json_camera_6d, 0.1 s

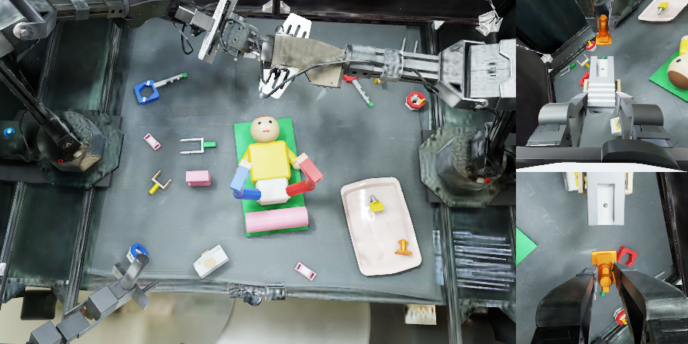R 67 -230 802, 13 -22 97, 41 -88 -25, 12. L -6 -283 854, 86 27 43, -41 87 27, 31. Camera 909, 1 -28 -96
{"right": {"position": [0.067, -0.230, 0.802], "rotation": [-0.905, -0.424, 0.022, 0.406, -0.878, -0.253], "gripper": 0.012}, "left": {"position": [-0.006, -0.283, 0.854], "rotation": [0.309, 0.405, -0.861, -0.406, 0.875, 0.265], "gripper": 0.031}}

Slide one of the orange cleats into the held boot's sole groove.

{"right": {"position": [0.063, -0.237, 0.804], "rotation": [-0.899, -0.436, 0.036, 0.412, -0.872, -0.265], "gripper": 0.000}, "left": {"position": [-0.006, -0.283, 0.854], "rotation": [0.309, 0.405, -0.860, -0.405, 0.875, 0.266], "gripper": 0.000}}
